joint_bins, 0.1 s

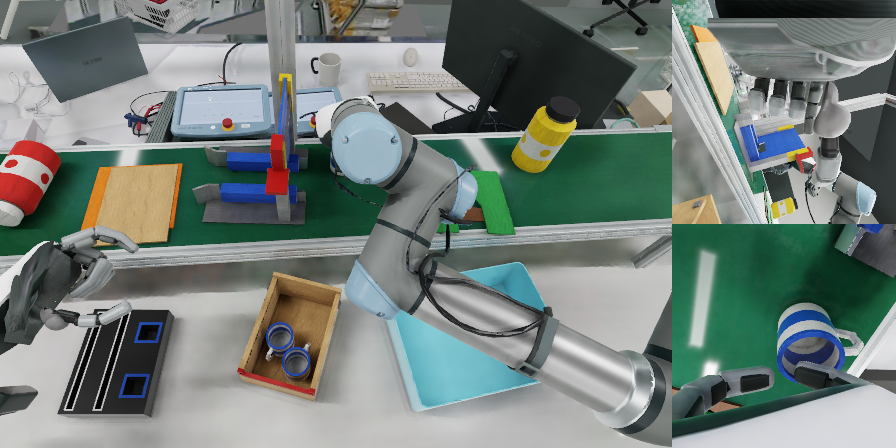R joints 45 -39 85 -70 -294 -289, 751 -71 245, 9 -19 -98, 93 37 1, 15, tips -26 104 203, -23 136 207, -33 93 138, -54 91 136, -77 93 132. L joints -21 -84 -100 -218 309 -135, 434 275 320, 3 -100 0, 96 3 26, 68, tips 5 84 205, 6 173 204, 21 107 130, 41 110 127, 63 116 119. Camera 182 11 825, 56 -6 -83, -4 -100 5

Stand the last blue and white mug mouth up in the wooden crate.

128 128 127 129 128 128 50 128 128 128 128 128 128 128 128 128 128 128 128 128 128 128 128 128 128 128 128 128 181 128 128 128 128 128 128 128 128 128 128 128 128 128 128 128
